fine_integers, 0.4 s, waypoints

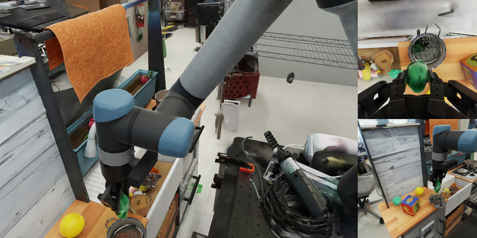R 568 167 132, 9 0 -100, 1 100 0, 34. Camera 276 515 664, 30 -78 -56, -93 -36 0
56796,16693,13248,107,30516,35,3410

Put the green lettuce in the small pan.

55324,19045,10862,-16,30530,-19,29
